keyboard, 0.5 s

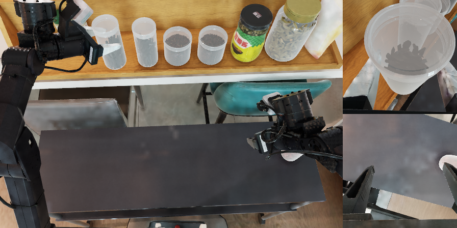R 241 698 285, -16 89 43, 94 0 35, 89. L -160 556 492, 71 43 56, 64 -4 -77, 61. Camera 776, -1 89 45, 100 1 0

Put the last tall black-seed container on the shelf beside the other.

R> x1 L> d4 f33 w31 i2 q12 j1 x41
